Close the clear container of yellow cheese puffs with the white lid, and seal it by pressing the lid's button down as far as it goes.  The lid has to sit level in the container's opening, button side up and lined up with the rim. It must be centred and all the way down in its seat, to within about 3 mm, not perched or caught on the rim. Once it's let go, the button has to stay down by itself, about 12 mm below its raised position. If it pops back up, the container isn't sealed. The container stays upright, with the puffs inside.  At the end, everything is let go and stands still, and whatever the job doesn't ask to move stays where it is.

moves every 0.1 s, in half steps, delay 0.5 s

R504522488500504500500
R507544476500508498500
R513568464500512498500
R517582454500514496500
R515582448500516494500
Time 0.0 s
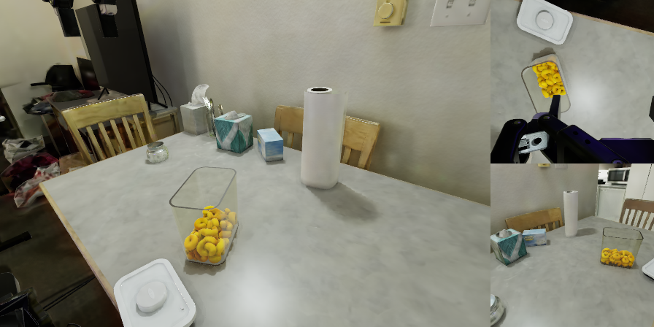C528 R443504348493600501415494552088e366435260

R515582444500516494500
R513580442500516492500
R515578442500516492500
R515580442500516490500
R515580442500516490500
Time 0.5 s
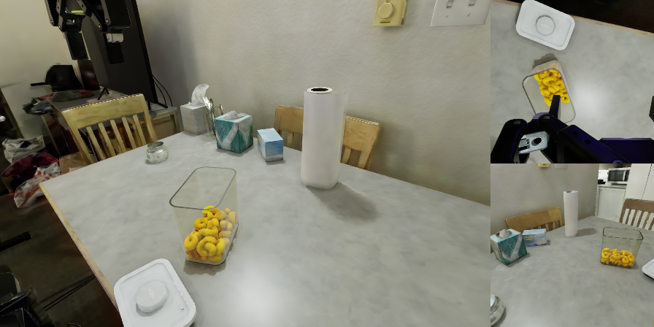C528 R444514345492600500417493555088e366435260

R515580444500516492500
R513580446500518492500
R515582446500518492500
R515582448500516492500
R515586452500516492500
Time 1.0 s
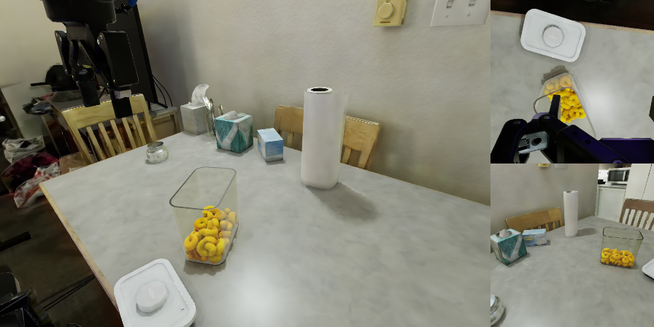C528 R447532336493600500422495563088e365435258

R517588454498516492500
R519590458498516492500
R519592462498516494500
R519596464498516494500
R519594466496516494500
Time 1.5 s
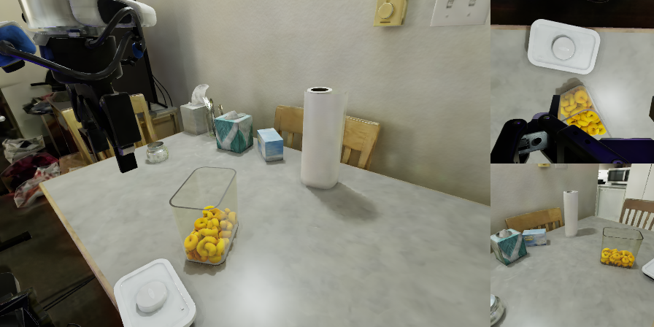C528 R449546328495600501428495569088e365435259

R517594470496516494500
R517588474496514494500
R514578478496512496500
R514566482498510496500
R514548486498508496500
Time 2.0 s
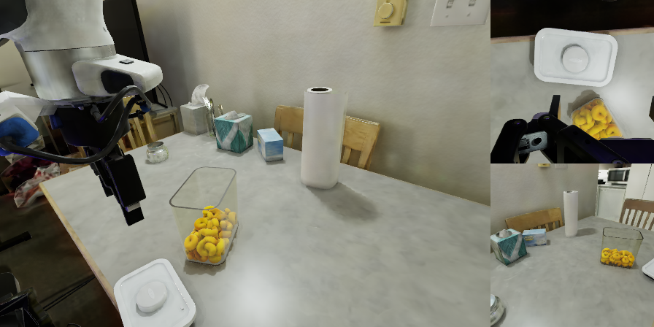C528 R450562322497600502434497575088e369435262

R514538490498506496500
R512532492498504496500
R512528492
R510526492
R508524492
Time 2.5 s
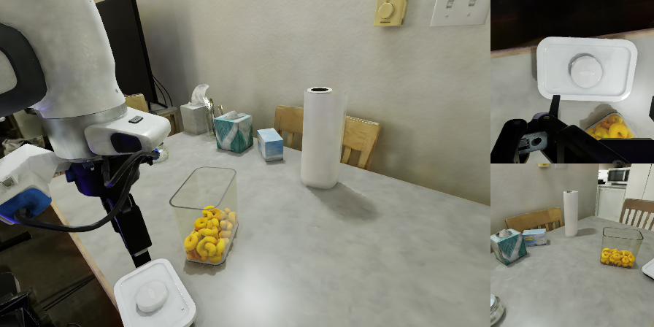C528 R451578318498600500439499580088e378434270

R508522492
R508522492
R508518494
R508514494
R508508494
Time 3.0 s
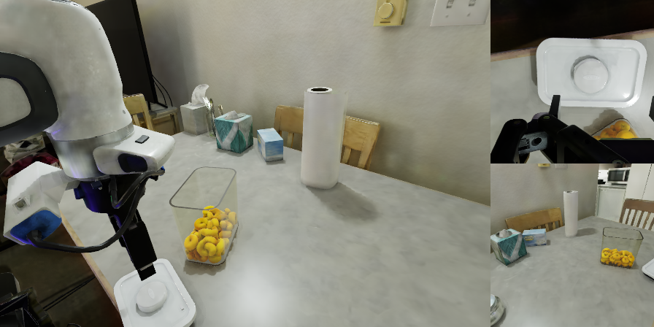C528 R452583318499600500440499580088e383435274

R508504496
R508502496
R508500496
R506500496
R504500496
